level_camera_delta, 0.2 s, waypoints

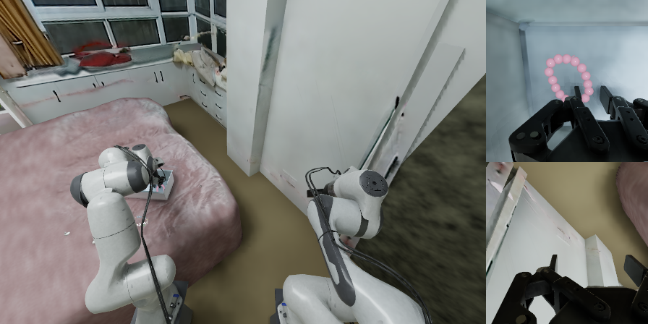R 351 674 455, 4 88 48, -100 3 3, 88. L -528 1050 757, 0 100 -1, -100 0 5, 32. Camera 1080, 2 73 69, 100 -3 0

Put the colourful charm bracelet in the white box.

L500423492501497500499
